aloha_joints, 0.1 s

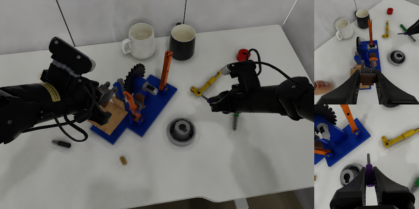R joints 8 90 -45 61 24 -59, 350 -166 124, 47 46 -75, 37 -88 -31, 10. L joints -33 72 -61 -3 37 13, 305 106 274, 56 -43 -71, -66 -75 -8, 24. Camera 24 15 687, 50 -4 -86, -8 -100 0
[-0.579, 1.256, -1.056, -0.052, 0.641, 0.222, 0.24, 0.138, 1.575, -0.779, 1.062, 0.424, -1.028, 0.10]

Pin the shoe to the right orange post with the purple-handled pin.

[-0.597, 1.322, -1.145, -0.045, 0.635, 0.181, 0.00, 0.101, 1.607, -0.831, 1.136, 0.548, -1.126, 0.00]
